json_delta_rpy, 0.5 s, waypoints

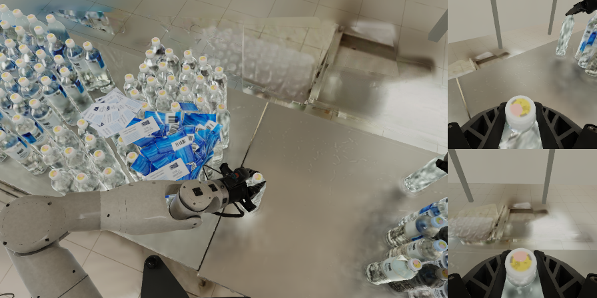R 467 -716 227, 81 -30 -50, -35 -94 -1, 29. L 403 -125 227, 43 -75 -50, -87 -50 0, 29. Camera 70 -3 1061, 46 -3 -89, -2 -100 2

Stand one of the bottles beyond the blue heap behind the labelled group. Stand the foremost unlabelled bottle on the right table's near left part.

{"right": {"position": {"x": 0.8, "y": 1.7, "z": -5.0}, "rotation": {"roll": -0.2, "pitch": 0.5, "yaw": 0.2}, "grip": 0.00}, "left": {"rotation": {"roll": 0.1, "pitch": -0.1, "yaw": 0.0}, "grip": 0.00}}
